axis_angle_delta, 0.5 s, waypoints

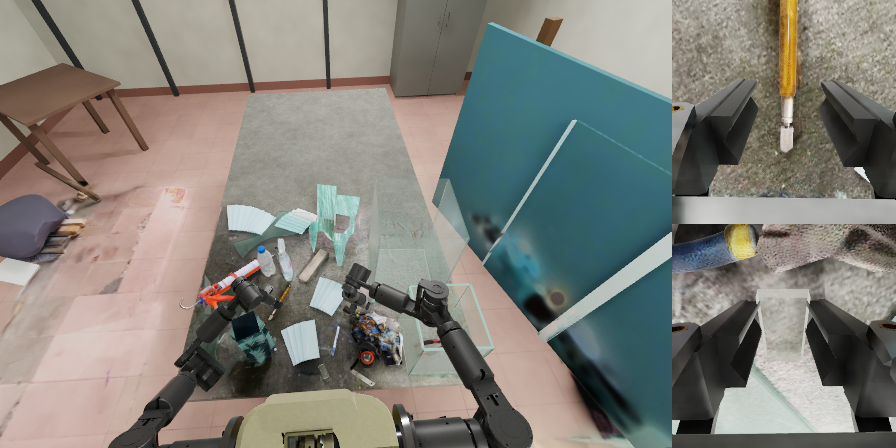R 550 -164 17, 29 -16 -94, 48 88 -1, 29. L 554 211 67, 24 -14 -96, -47 -88 1, 42. Camera -42 -50 1268, 65 -3 -76, -7 -100 -2

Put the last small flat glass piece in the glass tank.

right position: -0.7 0.0 5.0; rotation: 0.22 0.94 0.26 0.6; gripper: 1.5
left position: 0.0 0.0 0.0; gripper: 4.4
